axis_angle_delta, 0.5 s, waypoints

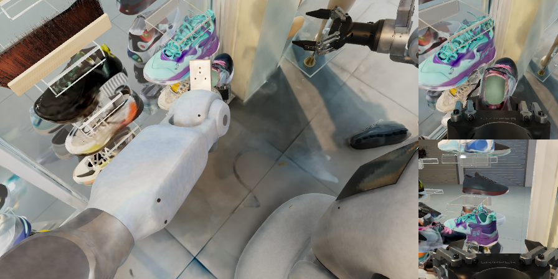R 414 -325 746, 92 27 -29, 28 -96 -1, 103. L 496 -85 670, 41 -57 -71, -77 -64 7, 55. Camera 190 265 1355, 28 -31 -91, -75 -67 0

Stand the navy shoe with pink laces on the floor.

left position: -6.0 5.8 -18.4; rotation: 0.16 0.42 0.89 23.1; gripper: 1.5
